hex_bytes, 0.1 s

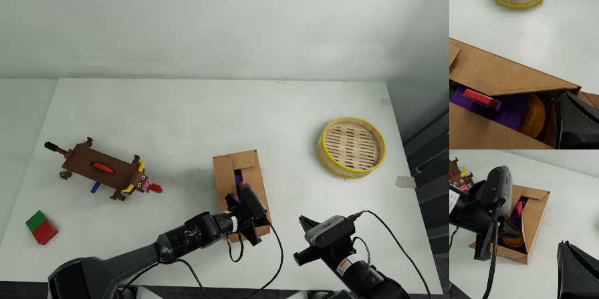R 176 660 122, -38 58 72, 88 1 47, 0. L 78 781 167, 59 74 31, 49 -3 -87, 0. Camera 943, -1 91 43, 100 2 0

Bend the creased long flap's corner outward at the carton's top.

800800800800800800FFF7FA7FE7FF800800800FFF
